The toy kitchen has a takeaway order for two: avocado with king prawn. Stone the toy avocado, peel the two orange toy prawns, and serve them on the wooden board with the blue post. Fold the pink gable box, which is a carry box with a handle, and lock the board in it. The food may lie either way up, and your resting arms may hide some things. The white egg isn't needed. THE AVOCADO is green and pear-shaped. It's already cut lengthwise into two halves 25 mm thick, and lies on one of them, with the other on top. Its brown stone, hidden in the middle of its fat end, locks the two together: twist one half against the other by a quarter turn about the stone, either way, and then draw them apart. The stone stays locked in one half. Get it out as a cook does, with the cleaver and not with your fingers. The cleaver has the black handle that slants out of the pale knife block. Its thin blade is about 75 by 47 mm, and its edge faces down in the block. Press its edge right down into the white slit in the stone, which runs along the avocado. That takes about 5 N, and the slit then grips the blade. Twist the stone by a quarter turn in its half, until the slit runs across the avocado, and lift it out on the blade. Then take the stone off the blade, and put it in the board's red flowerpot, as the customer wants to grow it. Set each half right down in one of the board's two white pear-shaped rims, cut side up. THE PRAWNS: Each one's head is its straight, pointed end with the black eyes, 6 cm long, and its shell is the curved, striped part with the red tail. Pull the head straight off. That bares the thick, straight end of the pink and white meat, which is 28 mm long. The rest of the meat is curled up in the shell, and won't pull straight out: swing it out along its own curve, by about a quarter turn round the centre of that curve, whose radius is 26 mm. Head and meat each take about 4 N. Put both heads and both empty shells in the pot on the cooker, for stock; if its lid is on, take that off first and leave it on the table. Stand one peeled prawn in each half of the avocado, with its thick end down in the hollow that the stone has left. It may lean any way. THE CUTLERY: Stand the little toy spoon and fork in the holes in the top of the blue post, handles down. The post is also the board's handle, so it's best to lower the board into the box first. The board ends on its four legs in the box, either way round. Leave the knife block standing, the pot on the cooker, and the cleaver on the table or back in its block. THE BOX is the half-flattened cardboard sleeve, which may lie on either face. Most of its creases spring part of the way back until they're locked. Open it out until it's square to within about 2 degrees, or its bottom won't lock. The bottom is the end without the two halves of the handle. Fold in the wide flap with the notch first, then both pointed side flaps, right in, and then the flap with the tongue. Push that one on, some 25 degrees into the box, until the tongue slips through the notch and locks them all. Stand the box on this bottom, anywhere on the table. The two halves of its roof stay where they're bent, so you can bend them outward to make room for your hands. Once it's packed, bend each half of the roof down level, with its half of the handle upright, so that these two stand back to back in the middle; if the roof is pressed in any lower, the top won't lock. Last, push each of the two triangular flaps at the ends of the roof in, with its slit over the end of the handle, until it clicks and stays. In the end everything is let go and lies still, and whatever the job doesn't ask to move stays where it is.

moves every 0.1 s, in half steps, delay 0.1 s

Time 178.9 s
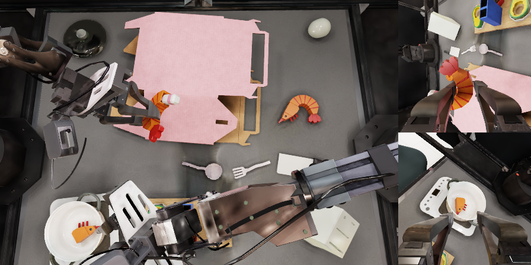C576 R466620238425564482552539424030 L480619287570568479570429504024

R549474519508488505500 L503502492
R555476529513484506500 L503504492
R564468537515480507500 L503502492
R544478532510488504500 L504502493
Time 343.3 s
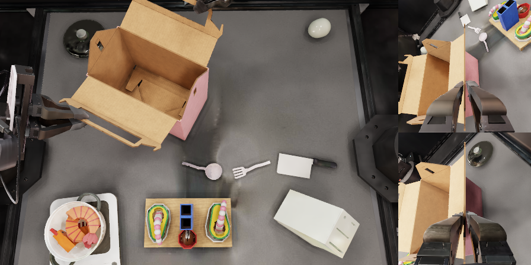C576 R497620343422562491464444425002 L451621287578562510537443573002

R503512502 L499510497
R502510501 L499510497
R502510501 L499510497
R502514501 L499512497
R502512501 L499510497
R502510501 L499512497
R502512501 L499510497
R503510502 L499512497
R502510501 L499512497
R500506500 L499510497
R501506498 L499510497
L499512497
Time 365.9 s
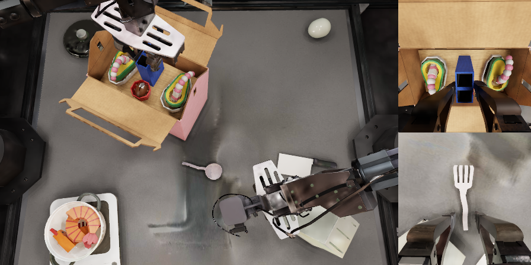C576 R539674255500600500534500406025 L477631318499600499411499546024

R510508506 L500558500
R510508506 L500564500
R510508506 L500558500
R509506508 L501548498
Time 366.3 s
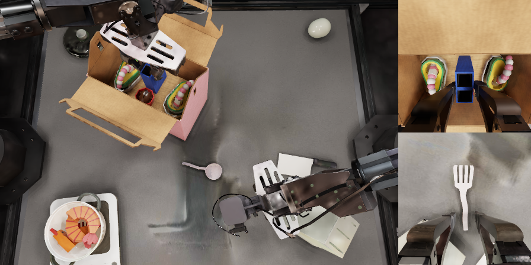C576 R539674255500600500534500406025 L477641318499600500411500546024

R509508508 L500540500
R507506507 L499536502
R509506508 L497524501
R510508506 L500518500
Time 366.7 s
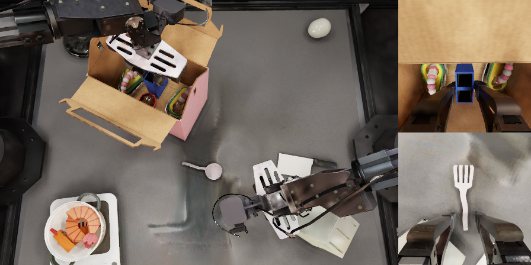C576 R539674255500600500534500406025 L477646318499600500411500546024

R507506507 L500518500
R509508508 L500518500
R509508508 L498518499
R508506505 L499518497
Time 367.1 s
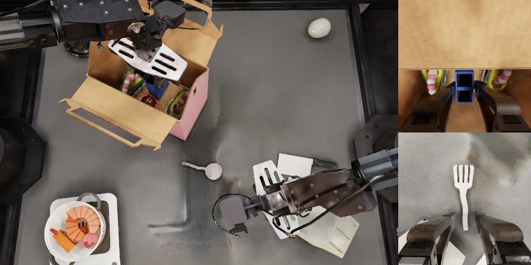C576 R539674255500600500534500406025 L477649318499600500411500546024

R510508506 L499518502
R509506508 L500514500
R507506507 L500506500
R509506508 L498504499
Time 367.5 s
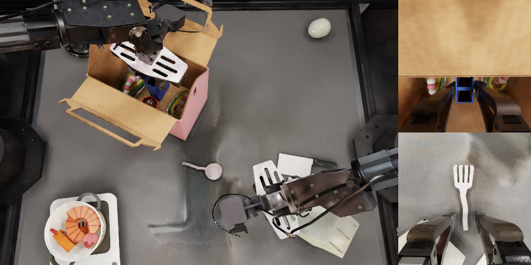C576 R539674255500600500534500406025 L477651318500600500411500546024

R509506508 L498504499
R507506507
R509506508 L497502498
R509506508 L498504499
R509506508
R507506507
R507506507 L497504498
R508506505 L498504499
R508506505
R507506507
R506504506
R507504504
R507504507
R506504506
R508506505
R506504506
R506504506
R506504506
R505504503
R506504506
R505504503
R506504506501500498475 L498502499499500502515
R507504504501502498475 L498502499499500502515
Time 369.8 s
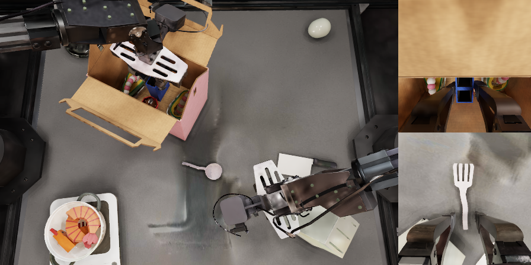C576 R539674255500600500534500406012 L477651318500600500411500545024

R506504506501500498488 L498502499500500500513
R505504503500500500495
R505504503500500500495
R506504506501500498495
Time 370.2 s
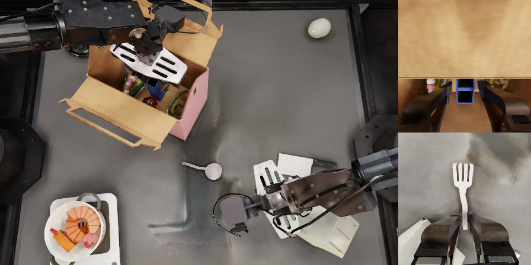C576 R539674255500600500534500406005 L476651318499600500411500545037

R506504506
R507504504 L502496501
R507504504
R507504504 L506466501
R506504506 L507438504500500496500
R498466503499500502495 L511414502501502494500
R492432502497500505495 L510404504503502492500
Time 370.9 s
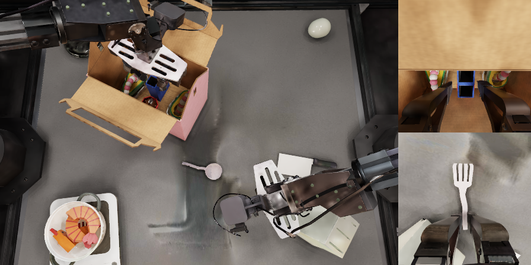C576 R540672256500600501534500406005 L476644318499600499411499545037

R477402519491496515495 L509396501
R465390534485492524495 L507390500
R455390557481492531495 L512386489508506491500
R451390568480490537495 L518386478513510487500
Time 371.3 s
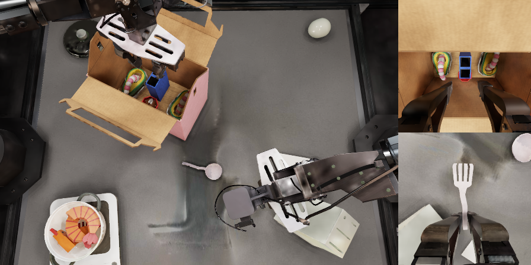C576 R536658261491599493540498408005 L476629318500600500411500545037

R454402563481492535495 L525410464518514483500
R458414556483494532495 L527436456519516481500
R463422548483494527495 L529452457520516479500
R472444530488496519495 L520470468514512485500
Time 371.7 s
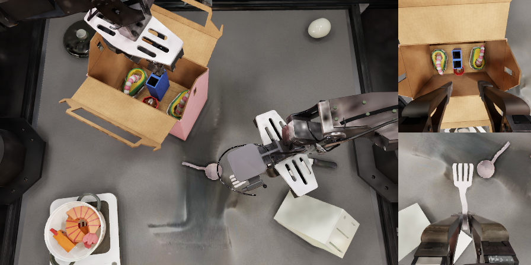C576 R530644271474595482546496411005 L480618312510599509414504552037

R473444533488496519495 L517472468513512487500
R470436533488492523495 L519470465515512483500
R464424546484494525495 L524462458519514481500
R473444535488498519495 L519472465513512487500
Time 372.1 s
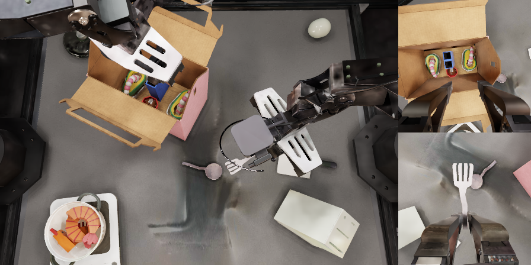C576 R526635277465590474551495414005 L483613306519597516418507557037

R474446534488498519495 L518472467513512487500
R470436538486492522495 L521466466517512484500
R466428547484492525495 L526464458519516481500
R466426552483494527495 L527462453520518479500
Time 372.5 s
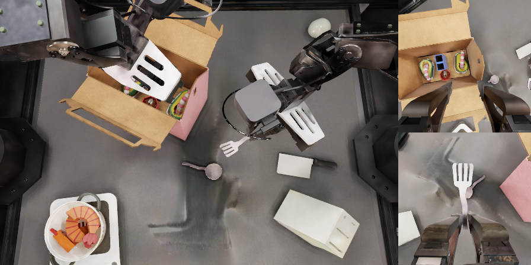C576 R522626284457584466555495417005 L487608301528593523422508562037

R463426548481494526495 L527462453522516480500
R464426546481494526495 L527460456522516480500
R474450531487496518495 L519472469515512488500
R484470514494498510495 L523466463517514484500
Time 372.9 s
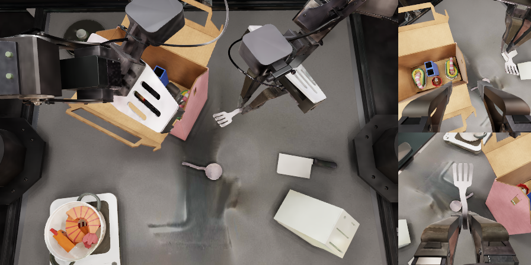C576 R518615292448574458559496419005 L490603293540587529428509569037

R491486499 L528458454523516479500
R494488499 L525462456519516481500
R493490500 L527464453519518481500
R493492500 L530464460519516481500
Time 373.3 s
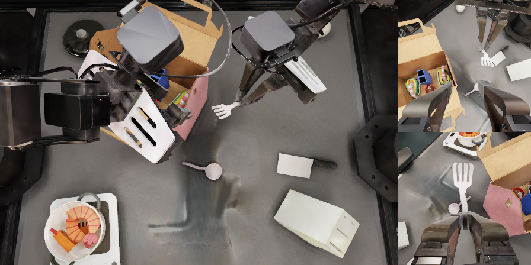C576 R517615292447573457559495420005 L494598287550579535434509575037

R493492500 L527466460519514481500
R493490500 L529486473513512487500
R493492500 L529502492510508492500
R493490500 L529512499508504495500
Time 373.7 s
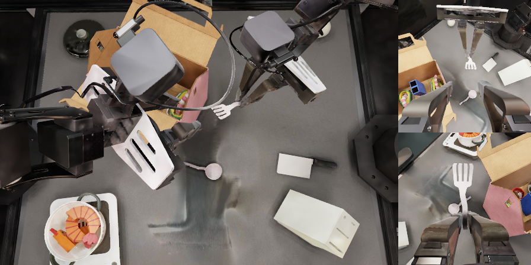C576 R517615292447573457560496420005 L499594282560572537440509580037

R493490500 L527518502506502499500
R493492500 L522516502506504499500
R494492499 L520516503506502499500
R496492500 L518514504
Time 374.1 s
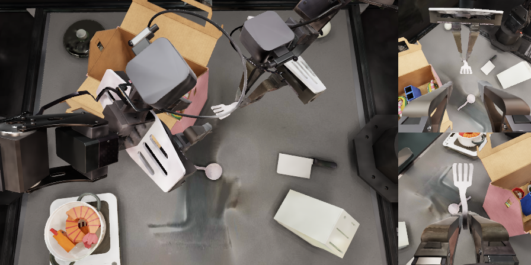C576 R517615292447573457560496420005 L502596282561570537441509581037

R493492500 L518514504504502500500
R493492500 L519512507
R493492500 L515508507
R494490499 L508504505
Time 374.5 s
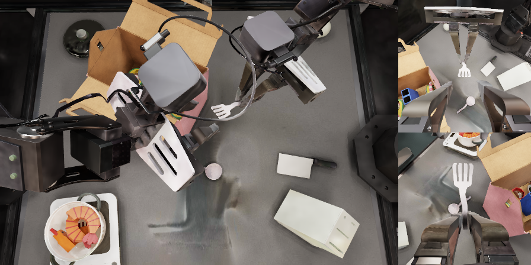C576 R517615292447573457560496420005 L504599283561570537441508581037

R496492500 L506500501
R496492500 L506502501
R494494501 L506500501
R494492501 L506500501
R496492500 L505500503
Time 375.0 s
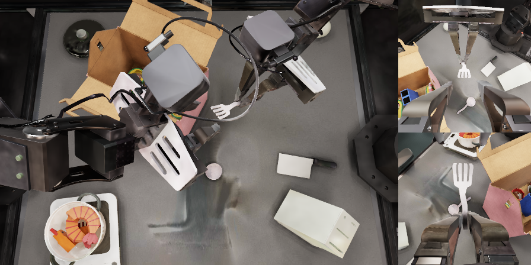C576 R517614292447573457560496420005 L504599283561570538441507581037

R497496501 L504496500
R496494500 L504494500
R497494501 L502494501
R497496501 L503494499
R496494500 L502494501
R497496498 L502496501
R497494501 L502494501
R497494501 L511506505506502494506
R497494501 L520516510507502493506
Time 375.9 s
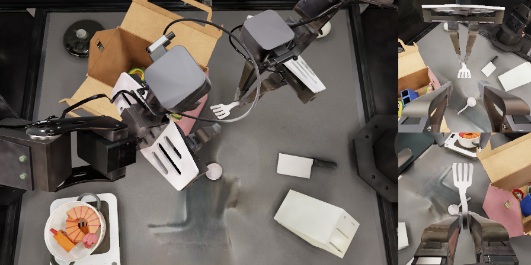C576 R517614292447573457560496420005 L505599283562569538442507581040

R497494501 L515518507506502494500
R496494500 L514516511
R496496500 L513518510
R497496501 L514520511
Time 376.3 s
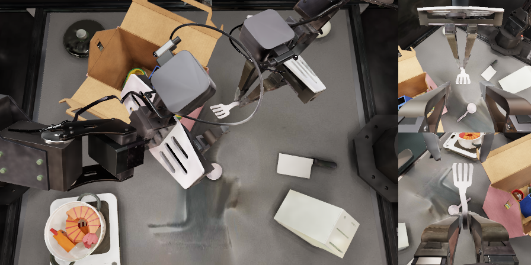C576 R517614292447573456560496420005 L508602285564566539443507582042

L509512508
L510512506
L510510506
L513508506501500498500
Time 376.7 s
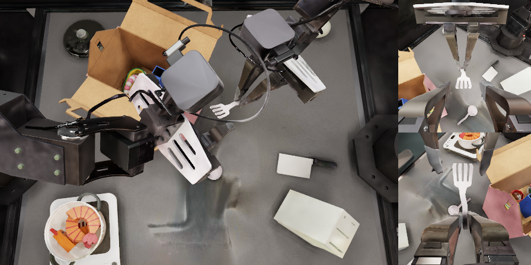C576 R517614292447573456560496420005 L510604286563566540443506582042

L516506508
L513502506
L508496503
L504492500
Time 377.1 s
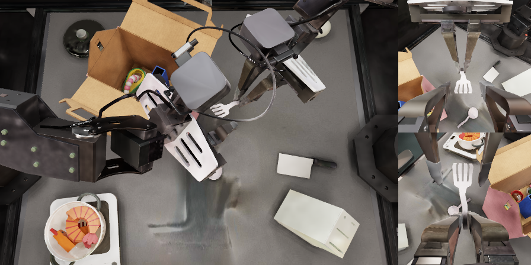C576 R516614292447572456560496420005 L511606287563566540443506582042

L504492500
L503494499
L503490499
L503492499
L503490502
L503490499
L503492499
L503492499
L503492499
L503492499
L503492499
L503492499499500497460
L503494499499502497460
L502492501499500497471
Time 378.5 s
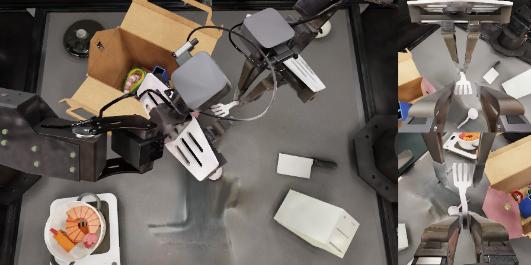C576 R516614292447572456560496420005 L511606287564566540442506581021

L501494498499500497479
L502496497501502498479
L504494498499502497479
L501492498
L502494497
L502494497
L502494497
L502494497
L502494497
L502494497
L502494497
L502494497
L503494495
L502494497
L501494498
L501494498
L502496497
L502494497
L501494498
L502494497
L502494497
L502494497
L501496498
L501494498
L502494497
L501496498
R501500498500500500525 L501496498
R499500497500500500525 L501494498
R500500500500500500519 L499496497
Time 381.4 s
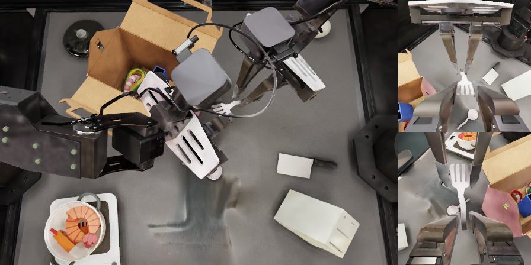C576 R516613292446572457559496419027 L512605287565565539443507582021

R502500497 L497496501
R503502495 L496498500
R503502495 L496498500
R503502495 L497500498
R503502495 L496500500
R503502495 L496496500
R526482504503490499500 L496500500
R547464515506484499500 L496498500
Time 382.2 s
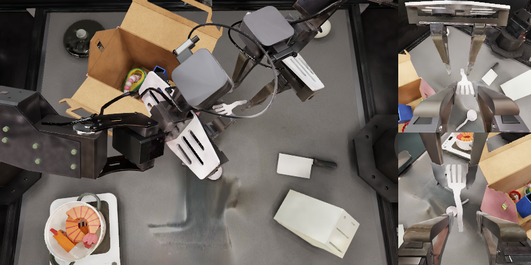C576 R518612292447573456561496421030 L512605287565565539443507582021

R548458521509484501500 L496498502
R538486507511478502500 L478478512495494508490
R527514491512470500500 L461458525486490515490
R522522483512470500500 L456446529483488516490
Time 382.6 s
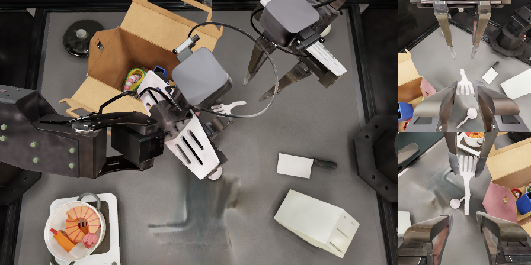C576 R523610294451575454570502429030 L509602289560570538441507580021

R520532482513466498500 L455448543478484520490
R521540478514458500500 L453458549474482526490
R519542474517454499500 L450466554469480530490
R516544475517454499500 L451476557467478531490
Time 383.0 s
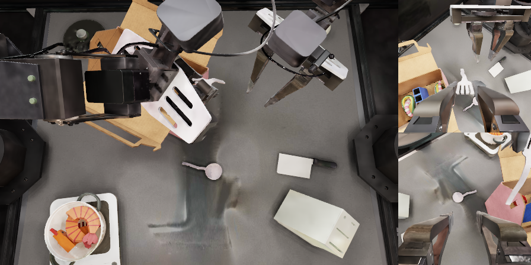C576 R525615292460578453584510447030 L501594298545583532431509572021

R511542474519454500500 L450492554467480531490
R506538475518454502500 L450500551468482532490
R502538478518454502500 L450514551468482532490
R502536478519454500500 L450524551468482532490
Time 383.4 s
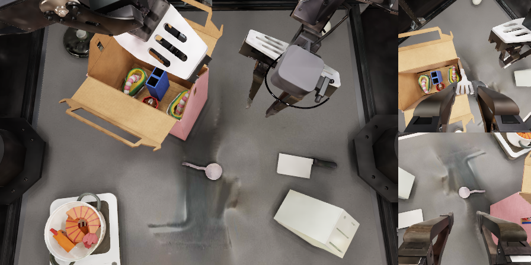C576 R526621289471583453594517471030 L493594309526595520421508561021

R498536480520456503500 L451538549468482529490
R497534479520456503500 L452548548468484529490
R498524485513468501500 L467538531477490521490
R498522485512470500500 L471542524481490519490
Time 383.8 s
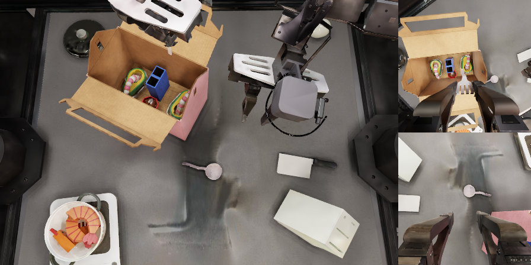C576 R525626286479587456598521494030 L486601318510599507415505552021

R498522487513470501500 L470552522478492520490
R497524486512470500500 L467560522477492521490
R493524484513464501500 L466572524481492519490
R492530483516460501500 L473580514486494515490
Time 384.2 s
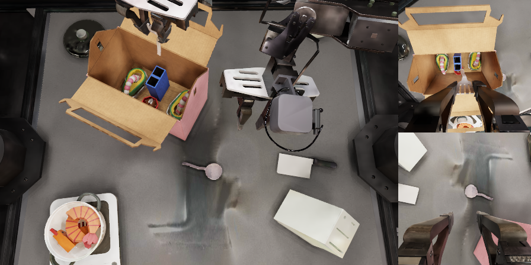C576 R523629285484589459597522509030 L482610322501600499412502547021

R495522485514468500500 L482564506488498511490
R493524484514468500500 L488558497494500506490
R491528485518462502500 L492562495
R487532483520456503500 L491544492
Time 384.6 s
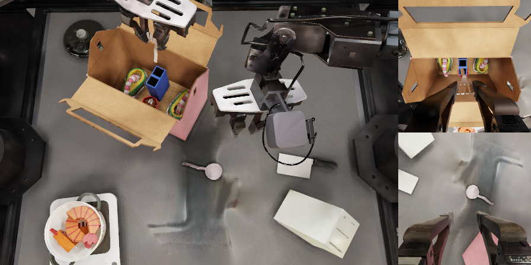C576 R520635283490593465592522533030 L481622324498600496411500546021

R484532481520454503500 L493516493
R481532481520454503500 L493502493
R478534482520454503500 L493496493
R478532482521454504500 L491498492
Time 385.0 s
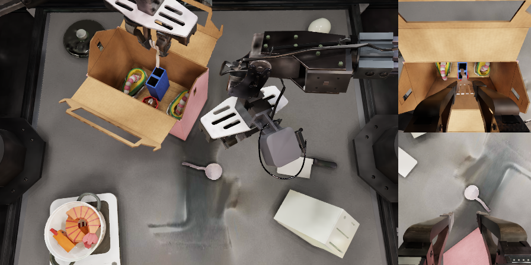C576 R516640280495596474579519558030 L481624324498600496411500546021

R476532482522454502500 L491496492
R471532482522454502500 L493496493
R468530483522454502500 L491496492
R464530482521454504500 L493494493
